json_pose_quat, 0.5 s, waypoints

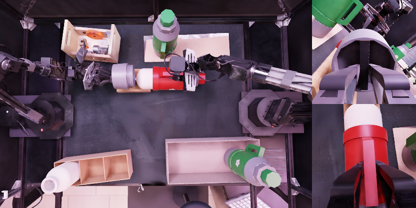R 154 -64 117, 1 64 -76, 100 -1 0, 14. L 149 161 110, -3 -100 0, -71 2 71, 13. Camera -13 -3 857, 7 0 -100, -2 -100 0
{"right": {"position": [0.154, -0.064, 0.117], "rotation": [0.241, -0.668, -0.660, -0.244], "gripper": 0.014}, "left": {"position": [0.149, 0.161, 0.110], "rotation": [0.657, 0.651, -0.279, 0.261], "gripper": 0.013}}

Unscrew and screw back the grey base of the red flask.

{"right": {"position": [0.152, -0.059, 0.123], "rotation": [0.242, -0.662, -0.663, -0.253], "gripper": 0.000}, "left": {"position": [0.151, 0.139, 0.112], "rotation": [0.659, 0.646, -0.284, 0.261], "gripper": 0.000}}
